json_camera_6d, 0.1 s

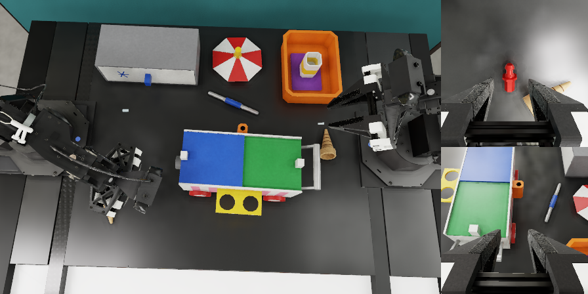R 222 -62 597, -83 13 55, 2 -97 26, 34. L -212 92 722, 14 31 94, -33 91 -25, 40. Camera 791, 1 -26 -97
{"right": {"position": [0.222, -0.062, 0.597], "rotation": [-0.561, -0.225, -0.797, 0.022, -0.966, 0.258], "gripper": 0.034}, "left": {"position": [-0.212, 0.092, 0.722], "rotation": [0.934, 0.275, -0.227, -0.330, 0.910, -0.252], "gripper": 0.040}}

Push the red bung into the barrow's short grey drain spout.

{"right": {"position": [0.220, -0.062, 0.599], "rotation": [-0.567, -0.227, -0.792, 0.025, -0.966, 0.259], "gripper": 0.034}, "left": {"position": [-0.218, 0.089, 0.729], "rotation": [0.938, 0.280, -0.205, -0.326, 0.912, -0.248], "gripper": 0.041}}
